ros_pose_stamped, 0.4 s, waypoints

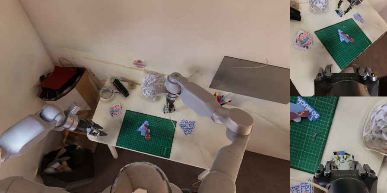R 542 -170 20, 0 3 -100, 100 0 0, 50. L 381 181 133, 0 -64 -77, -76 -50 42, 55. Camera -31 -2 1362, 44 -3 -90, -4 -100 1
right_pose: {position: {x: 0.5424, y: -0.1703, z: 0.0197}, orientation: {x: -0.707, y: -0.707, z: -0.010, w: 0.012}}
right_gripper: {position: 0.0502}
left_pose: {position: {x: 0.3815, y: 0.1814, z: 0.1330}, orientation: {x: 0.853, y: -0.394, z: 0.143, w: 0.310}}
left_gripper: {position: 0.0553}

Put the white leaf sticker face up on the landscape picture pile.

right_pose: {position: {x: 0.5439, y: -0.1713, z: 0.0138}, orientation: {x: -0.707, y: -0.707, z: -0.007, w: 0.008}}
right_gripper: {position: 0.0369}
left_pose: {position: {x: 0.3826, y: 0.1804, z: 0.1342}, orientation: {x: 0.852, y: -0.396, z: 0.145, w: 0.309}}
left_gripper: {position: 0.0567}
